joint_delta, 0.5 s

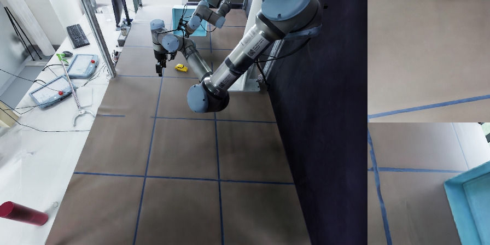R joints 28 -64 113 -135 78 77, 424 -389 144, 21 -71 -68, -27 -71 65, 87. L joints -47 -136 -91 -78 -122 137, 562 161 194, 0 0 -100, 19 98 0, 87. Camera 388 1143 1012, 2 -58 -81, -100 -4 0

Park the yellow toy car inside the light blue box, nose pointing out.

R435606496638557632501 L500500500500500500501
